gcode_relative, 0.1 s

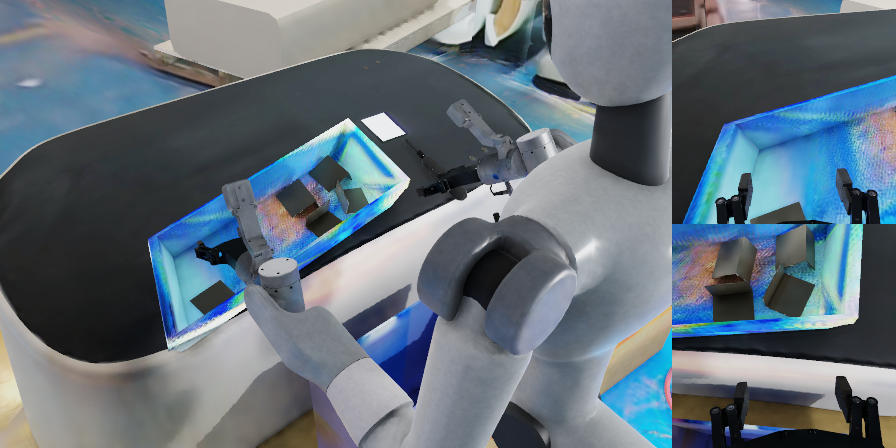R 462 -217 941, 81 14 -57, 16 -99 -1, 71. L 570 225 939, 96 -12 -26, -13 -99 1, 71. Camera -255 632 1640, 62 -51 -59, -63 -78 1

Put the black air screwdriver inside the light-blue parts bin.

T1 G91 G1 X3.9 Y-7.4 Z-3.3 A0.0 B0.0 C-0.4 S70.6
T2 G91 G1 X0.2 Y3.7 Z-2.0 A-0.2 B1.3 C-1.0 S56.2
